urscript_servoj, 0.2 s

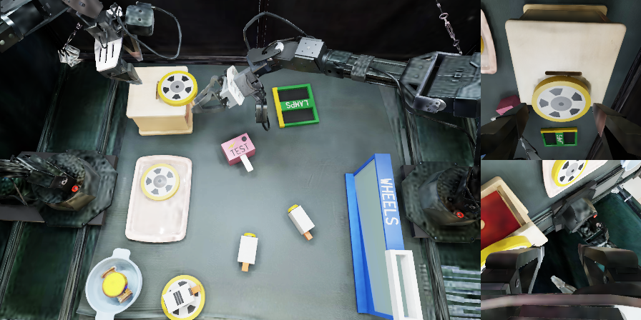R joints -30 32 -12 71 46 128, 167 146 174, -33 82 -47, -82 -1 57, 40. L joints 62 -18 26 -16 71 59, 238 285 206, 4 -33 -94, 99 11 0, 61. Camera -201 28 784, 36 2 -93, 4 -100 -1
servoj([-0.5175, 0.5591, -0.2175, 1.2368, 0.8082, 2.2368]) # right
rq_move(96) # right
servoj([1.0889, -0.3185, 0.4506, -0.2857, 1.2472, 1.0288]) # left
rq_move(12) # left

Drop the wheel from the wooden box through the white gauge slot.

servoj([-0.5745, 0.6317, -0.1927, 1.4219, 0.8926, 2.2534]) # right
rq_move(94) # right
rq_move(14) # left
